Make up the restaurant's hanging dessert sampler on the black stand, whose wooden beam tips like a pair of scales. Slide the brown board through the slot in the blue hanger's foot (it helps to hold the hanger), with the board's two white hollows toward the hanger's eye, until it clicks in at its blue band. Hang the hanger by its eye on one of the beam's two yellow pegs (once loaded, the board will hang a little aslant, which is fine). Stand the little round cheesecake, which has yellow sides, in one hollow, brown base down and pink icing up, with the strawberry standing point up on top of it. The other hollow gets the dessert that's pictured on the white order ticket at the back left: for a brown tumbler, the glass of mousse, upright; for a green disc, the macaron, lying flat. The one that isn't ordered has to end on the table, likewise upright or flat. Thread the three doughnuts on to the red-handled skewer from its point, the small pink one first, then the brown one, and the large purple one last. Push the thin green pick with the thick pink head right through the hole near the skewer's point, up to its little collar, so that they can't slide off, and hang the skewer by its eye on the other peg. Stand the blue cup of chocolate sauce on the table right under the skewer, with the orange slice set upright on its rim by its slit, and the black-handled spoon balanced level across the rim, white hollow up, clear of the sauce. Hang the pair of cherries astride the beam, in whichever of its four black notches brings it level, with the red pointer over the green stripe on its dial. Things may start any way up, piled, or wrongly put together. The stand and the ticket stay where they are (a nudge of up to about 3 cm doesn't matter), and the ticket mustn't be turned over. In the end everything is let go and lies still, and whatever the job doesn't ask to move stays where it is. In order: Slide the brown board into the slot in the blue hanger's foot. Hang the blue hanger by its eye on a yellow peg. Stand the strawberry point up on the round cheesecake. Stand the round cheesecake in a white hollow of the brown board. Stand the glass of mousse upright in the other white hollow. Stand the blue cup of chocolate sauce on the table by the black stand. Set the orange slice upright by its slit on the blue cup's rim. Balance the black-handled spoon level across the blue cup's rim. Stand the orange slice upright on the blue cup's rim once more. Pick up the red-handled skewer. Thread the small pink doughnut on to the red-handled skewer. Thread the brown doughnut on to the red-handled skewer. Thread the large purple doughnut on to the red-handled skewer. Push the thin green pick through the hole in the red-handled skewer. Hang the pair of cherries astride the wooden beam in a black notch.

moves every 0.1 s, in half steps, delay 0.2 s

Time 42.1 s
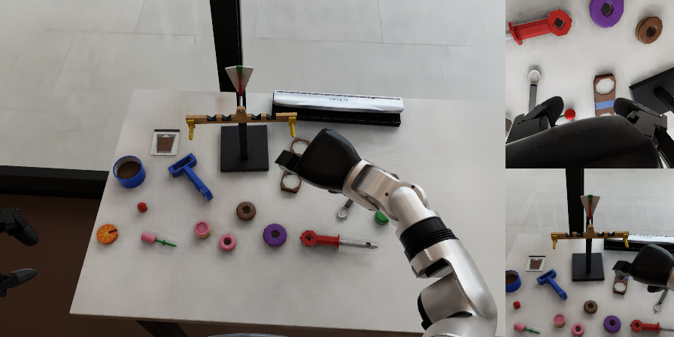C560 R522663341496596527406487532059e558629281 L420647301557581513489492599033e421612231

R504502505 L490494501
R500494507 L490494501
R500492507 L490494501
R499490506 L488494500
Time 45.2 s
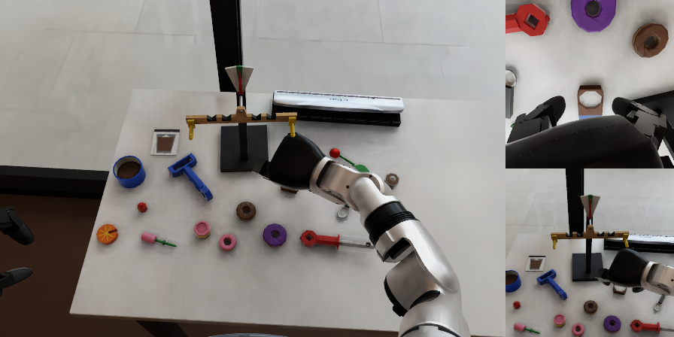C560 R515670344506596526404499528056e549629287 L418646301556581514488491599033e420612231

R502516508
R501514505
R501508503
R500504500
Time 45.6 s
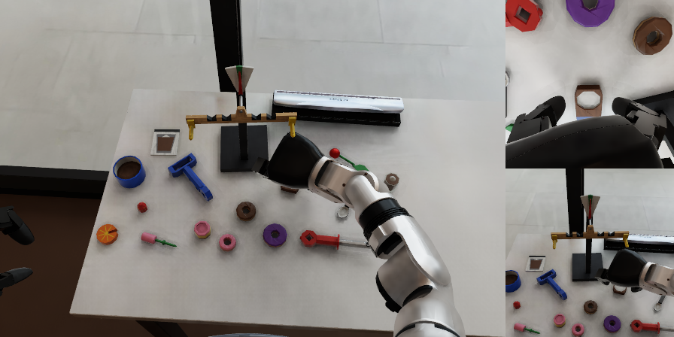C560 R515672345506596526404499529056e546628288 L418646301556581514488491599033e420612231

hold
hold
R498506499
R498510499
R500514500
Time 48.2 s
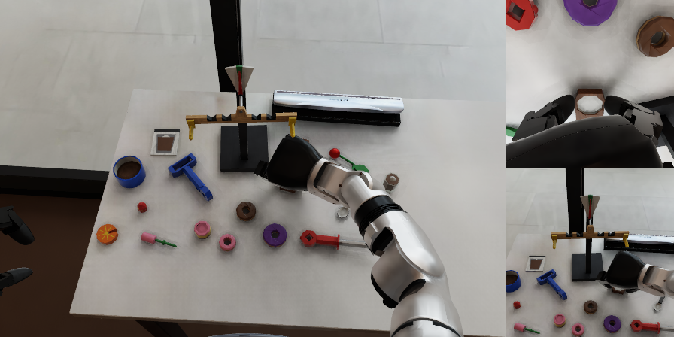C560 R515674346507596527404499527035e545627290 L418646301556581514488491599033e420612231

R503510495
hold
R503500502
R503498502
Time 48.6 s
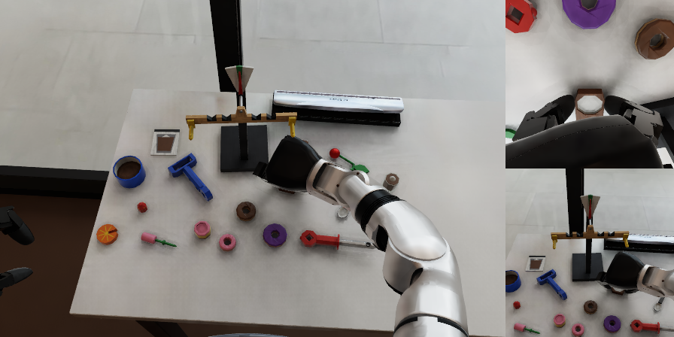C560 R514675346507596526404499527035e545623292 L418646301556581514488491599033e420612231

R503498502
R503498502
R505500503
R505500503
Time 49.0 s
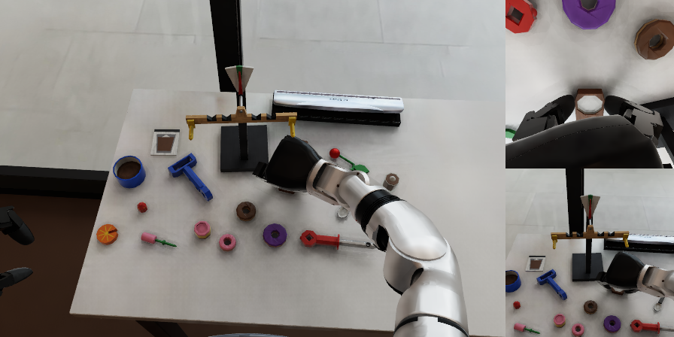C560 R514675345506596526404499527035e545623292 L418646301556581514488491599033e420612231

R503500502
hold
hold
hold
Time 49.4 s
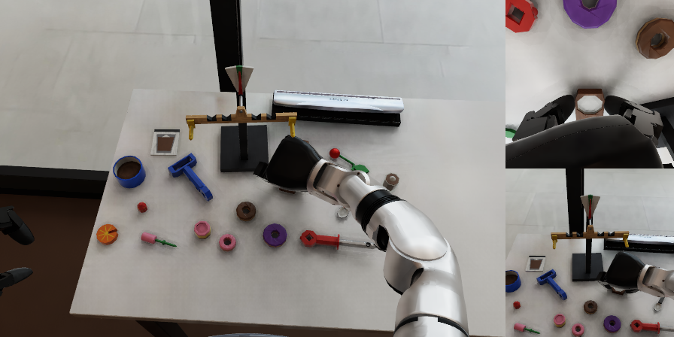C560 R515675346507596526404499528035e546623292 L418646301556581514488491599033e420612231

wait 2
R502476501
R502452501
R496454502505510496490
R482470503508518491490
R479490504512530488490
R486502504514538485490
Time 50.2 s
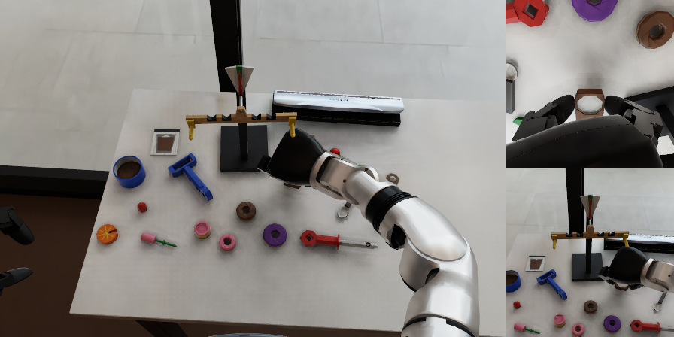C560 R516670346511596526405502531035e550621291 L418646301556581514488491599033e420612231

R485502498513542489490
R487496495514542492490
R490490489510544499490
R489486484508544502490
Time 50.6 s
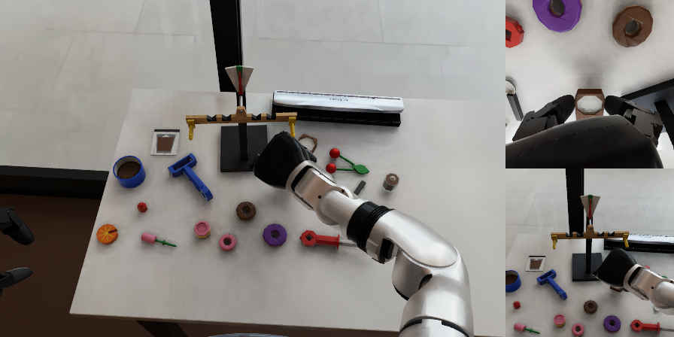C560 R513670345524593527415507552035e548625290 L418646301556581514488491599033e420612231

R490486478505544508490
R489484475505544512490
R490484473503540515490
R489484475502534517490
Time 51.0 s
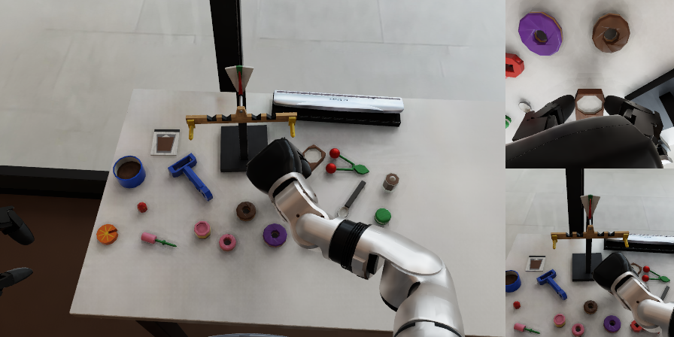C560 R512670341529593521431505573035e545629288 L418646301556581514488491599033e420612231

R491486481501526514490
R493496489504516509490
R494504494504508505490
R494510494502506504490
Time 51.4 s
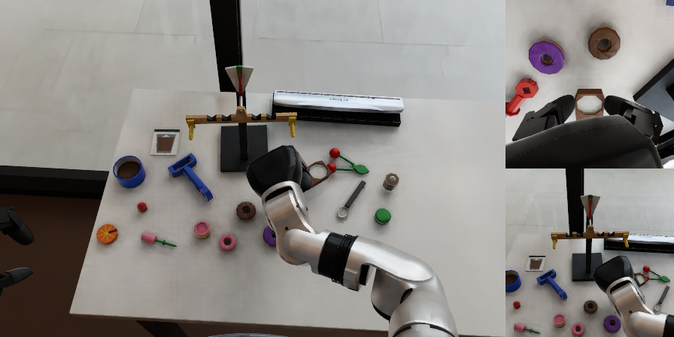C560 R511669337525596514447501585035e543632287 L418646301556581514488491599033e420612231

R495510497502506504490
R495510497503504502490
R496506500
hold
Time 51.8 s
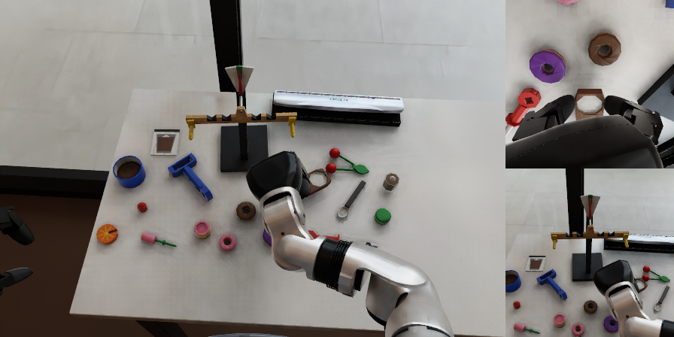C560 R510671336523596512451501587035e542633286 L418646301556581514488491599033e420612231

R496498502
R496496500
R496496500
R496498500
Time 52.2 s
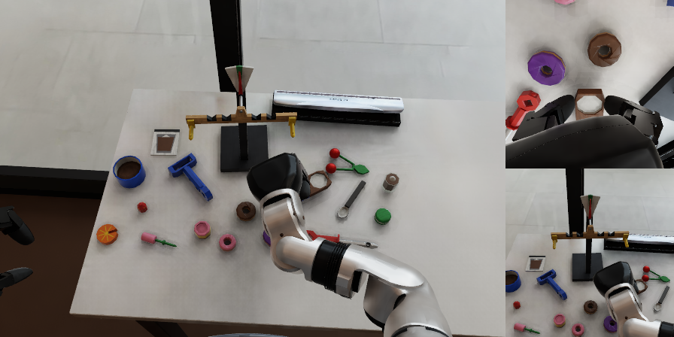C560 R511672336523596512453500588035e541634285 L418646301556581514488491599033e420612231

R496498500
R496498500
R495496501
R495496501
R495496501
R495496501
R495496501
R497496501
R497498501
hold
R498506499
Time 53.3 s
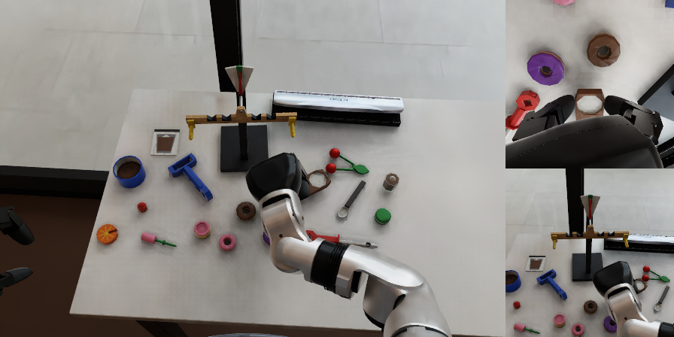C560 R510671336524596513452499588035e541634285 L418646301556581514488491599033e420612231

R498512499
R500518500
R500518500
R501520498
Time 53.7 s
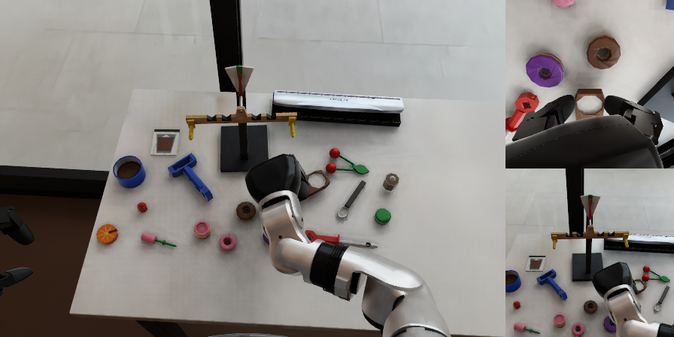C560 R510672336523596514452499588035e541634285 L418646301556581514488491599033e420612231

R499512497
R498508499
hold
hold
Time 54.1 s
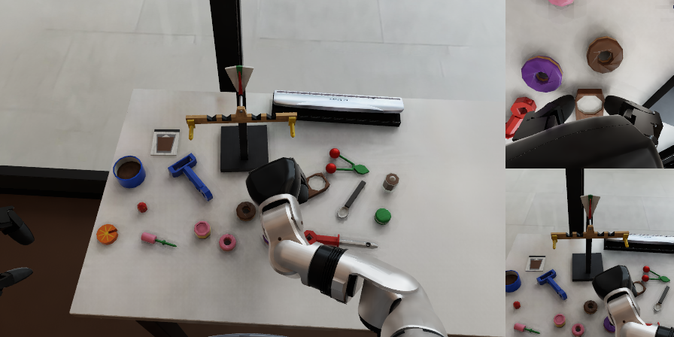C560 R510675336524596514452499588035e540635284 L418646301556581514488491599033e420612231

hold
hold
R499498497499500502514
R501496498499500502509
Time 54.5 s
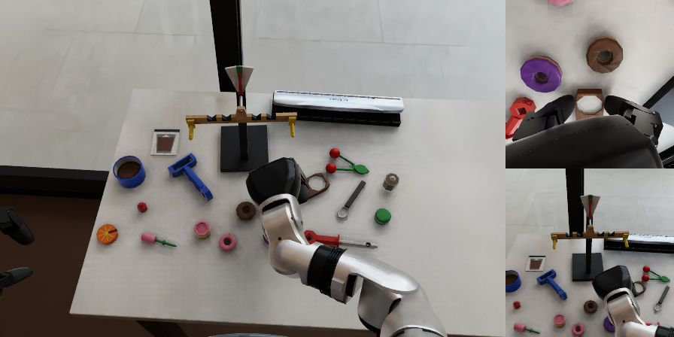C560 R510675336524596514452499588035e540635284 L418646301556581514488491599033e420612231

R498496499499500502526
R501498498500502500522
R500500500500502500518
R500500500500500500512
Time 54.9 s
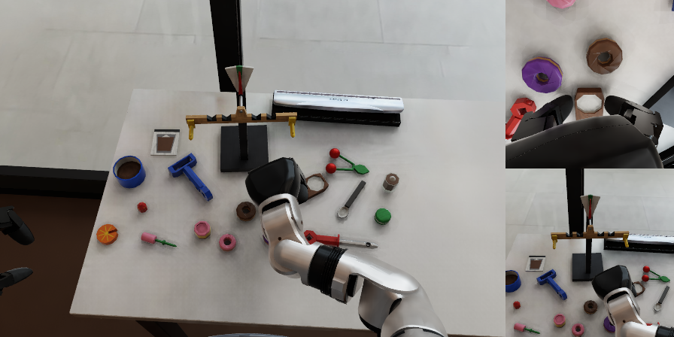C560 R510675336523596514452499588041e540635284 L418646301556581514488491599033e420612231

R500500500500500500509
R500498500500500500507
R500498500500500500506
R500498500500500500506
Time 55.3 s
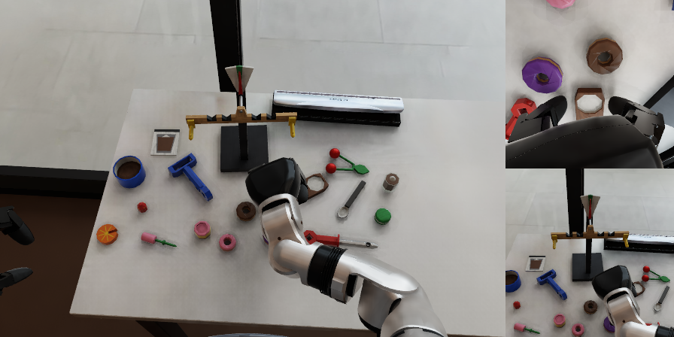C560 R510675336523596514452499588051e540635284 L418646301556581514488491599033e420612231

R500498500500500500505
R500498500500500500505
R500500500502500501505
R502500501502500501505
R502500501503500499505
R500500500500500500505
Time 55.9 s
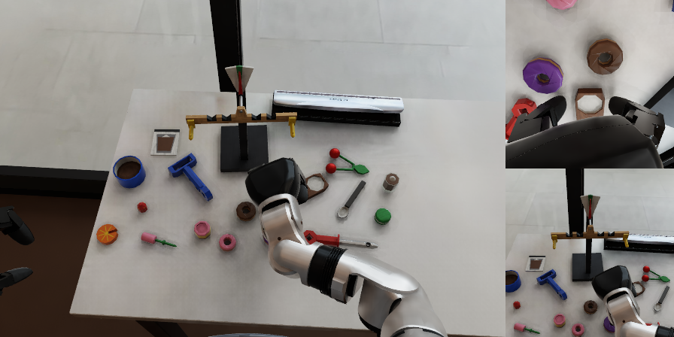C560 R510675336523596514452499588052e540635284 L418646301556581514488491599033e420611232

R500500500500500500505
hold
R497480498 L520506517507512520500
R495456497 L541510533513522538500
R497440482501500503500 L560518547519534555500
R498440464500498504500 L567522551522536562500
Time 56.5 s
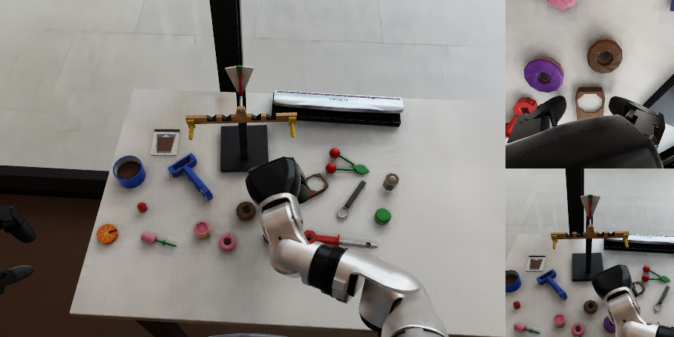C560 R510673335522597513452499588052e541635284 L420647303552584514491488599033e420611233

R512454456494498515500 L569526552522538566500
R524464459489498523500 L568530549522538566500
R538478483483498532500 L566534546519538567500
R541486505479498539500 L565538540519536567500
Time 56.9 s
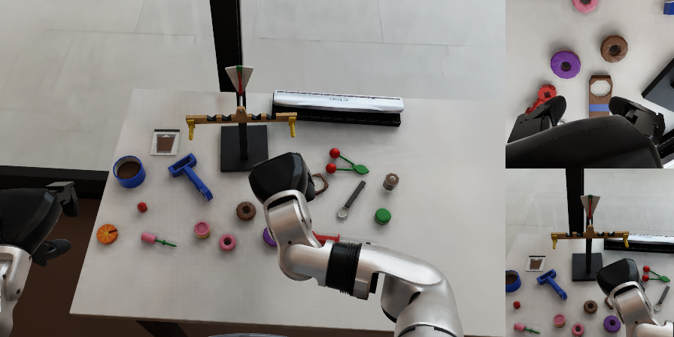C560 R512664330519598511452499588052e547632285 L432648314522596519521476595033e418611243

R540492526480498542500 L566542539516538567500
R542494534480498542500 L567542540517538570500
R541502552479498539500 L566538546518538571500
R542510567481498535500 L568534547520540572500
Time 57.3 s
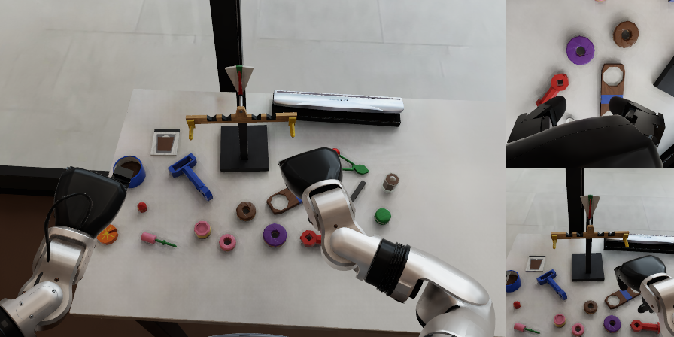C560 R520662331498600500452500588052e557630281 L444652324492595531551477583033e419618256

R530516571487500527500 L562528544519538567500
R522518566491500520500 L556524540517536561500
R513514538496502511500 L535514523510522538500
R511508516497502505500 L517506510505512519500
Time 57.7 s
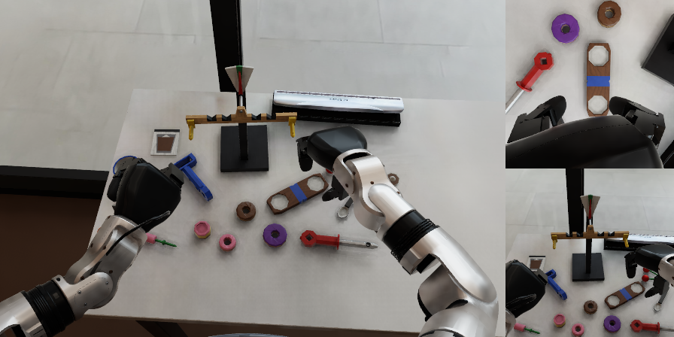C560 R525664342481598490451500587052e557627283 L456657332466582547574493567033e425626266

R505500503 L508498502503504506500
R503498502 L510494503
R501496503 L510494503
R501494503 L510494503
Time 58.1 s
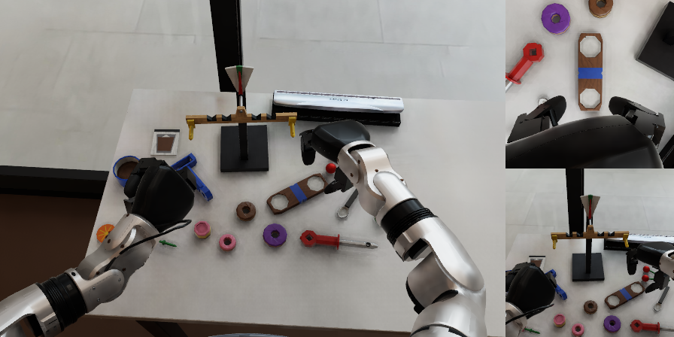C560 R527666345479597488451500587052e554626286 L458659334459576551578501562033e427628269

R501496503 L510492503
R501496503 L511492504
R501496503 L511492504
R501494503 L510492503
R501496503 L510492503
R501496503 L510492503
R501496503 L510492503
R501496503 L510492503
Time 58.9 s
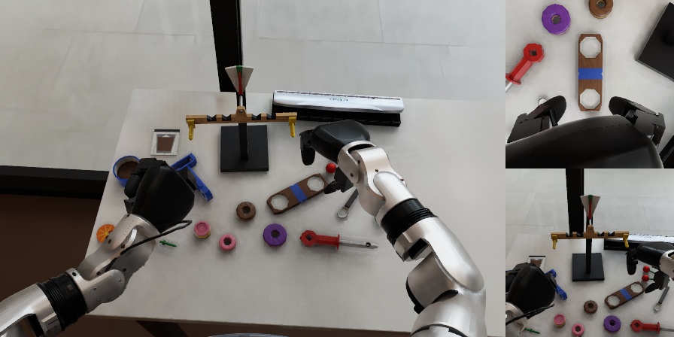C560 R527666345479597488451500587052e554626286 L458659334458576551578501562033e427628269

R501496503 L510492503
R502496504 L510494503
R501496503 L508496502
L504498500
hold
L503498499
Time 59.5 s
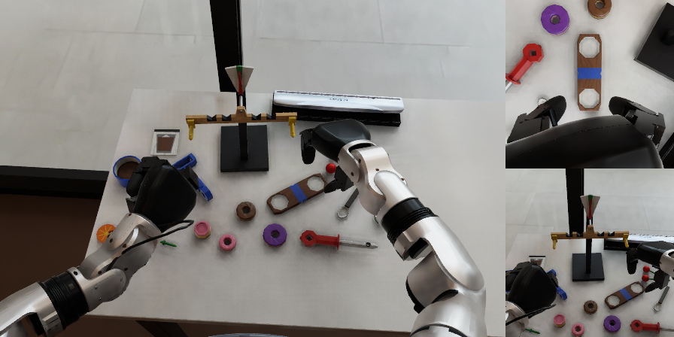C560 R527666345478597488452500588052e554626286 L459658334459575552579501562033e427628270

L503498499
L503498499
L502498501
hold
R498516499 L519510518
R495532497 L536520537
R493542496 L547532551
R493546491 L539536548
R496540491 L535534544
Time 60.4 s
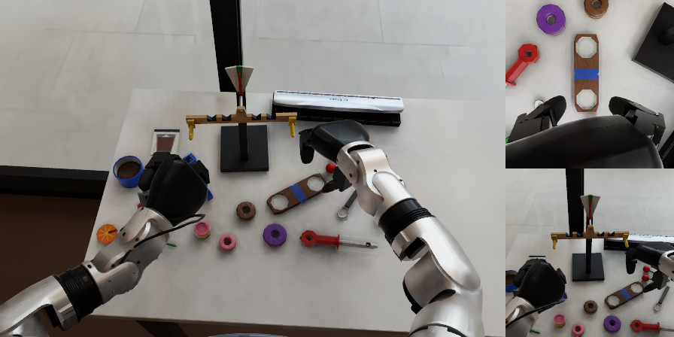C560 R526666345477597490452498588052e553626286 L463659337461575553579498561033e430630272

R498530492 L517522526
R500518493 L508522521
R500512493 L505524519
R500510493 L508524521e526500520
